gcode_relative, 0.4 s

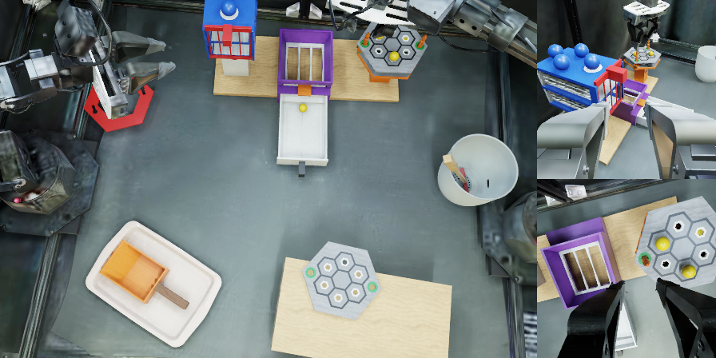R 290 -105 183, 26 -2 -97, -17 -98 -2, 28. L 151 214 270, 49 -83 -27, -86 -51 0, 29. Camera -225 24 916, 29 2 -96, 10 -99 1

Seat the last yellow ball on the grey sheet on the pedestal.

T1 G91 G1 X-35.3 Y38.4 Z-25.0 A0.9 B5.8 C4.6 S27.0
T2 G91 G1 X0.0 Y0.0 Z0.0 A0.0 B0.0 C0.0 S29.9
